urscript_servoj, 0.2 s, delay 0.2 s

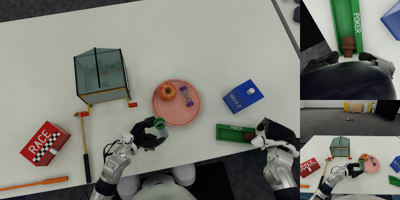R joints 40 -72 -10 -13 -10 35 3, 194 -393 53, 9 15 -99, 90 -43 1, 40, tips -20 59 132, -22 105 125, -47 35 52. L joints -7 15 -30 -10 -41 40 4, 261 -50 102, -16 -96 24, 92 -23 -31, 32, tips 21 65 132, 18 100 130, 49 36 55. Camera 181 6 755, 30 -5 -95, -18 -98 0
servoj([0.7066, -1.2582, -0.1806, -0.2191, -0.1700, 0.6157, 0.0542]) # right
rq_move(150) # right
set_thumb([-0.020, 0.059, 0.132]) # right
set_index([-0.022, 0.105, 0.125]) # right
set_middle([-0.047, 0.035, 0.052]) # right
servoj([-0.1153, 0.2701, -0.5202, -0.1754, -0.7216, 0.6979, 0.0633]) # left
rq_move(171) # left
set_thumb([0.021, 0.065, 0.132]) # left
set_index([0.018, 0.100, 0.130]) # left
set_middle([0.049, 0.036, 0.055]) # left

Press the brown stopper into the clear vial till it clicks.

servoj([0.6553, -1.2250, -0.1025, -0.1667, -0.1941, 0.5886, 0.0198]) # right
rq_move(155) # right
set_index([-0.021, 0.104, 0.125]) # right
rq_move(255) # left
